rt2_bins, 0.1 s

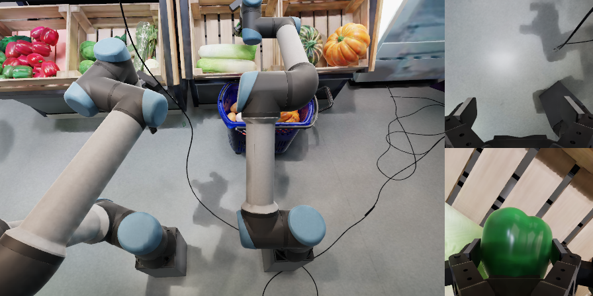R 942 -147 573, 58 0 -81, 47 -81 34, 68. L 331 252 619, 0 0 -100, -65 -76 0, 85. Camera -200 4 1271, 54 -1 -84, -4 -100 -1

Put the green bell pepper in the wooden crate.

0 136 128 117 128 128 128 169 128 128 128 128 128 128 0
